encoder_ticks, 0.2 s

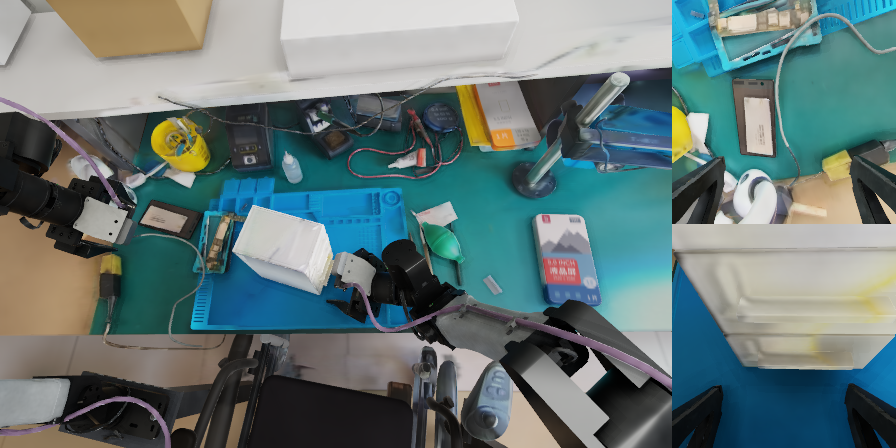R joints 46 132 63 32 -33 -20, 288 38 18, 7 87 -49, 100 -9 -2, 76. L joints 11 91 74 -68 9 109, 300 432 164, 13 -14 -98, -98 12 -15, 80. Camera 141 -45 698, 37 15 -92, 17 -98 -9
2575,3545,2770,2414,1673,1818,76,2176,3078,2891,1280,2154,3284,80

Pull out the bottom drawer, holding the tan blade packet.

2583,3555,2812,2398,1696,1830,76,2176,3078,2891,1280,2154,3284,80
